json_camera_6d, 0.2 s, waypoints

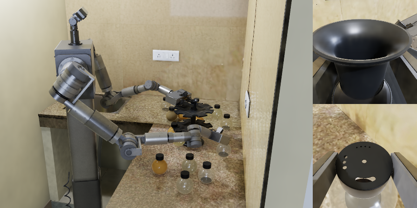R 367 195 1825, 64 27 72, 68 26 -69, 41. L 221 2 1989, 74 38 -56, -67 27 -70, 38. Camera 933, 0 -94 -34
{"right": {"position": [0.367, 0.195, 1.825], "rotation": [0.369, -0.929, 0.016, 0.676, 0.256, -0.691], "gripper": 0.041}, "left": {"position": [0.221, 0.002, 1.989], "rotation": [0.116, -0.887, -0.448, -0.666, 0.265, -0.697], "gripper": 0.038}}

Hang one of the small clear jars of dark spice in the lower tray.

{"right": {"position": [0.367, 0.167, 1.814], "rotation": [0.370, -0.929, 0.021, 0.674, 0.253, -0.694], "gripper": 0.037}, "left": {"position": [0.219, 0.004, 1.989], "rotation": [0.119, -0.888, -0.444, -0.668, 0.259, -0.698], "gripper": 0.033}}
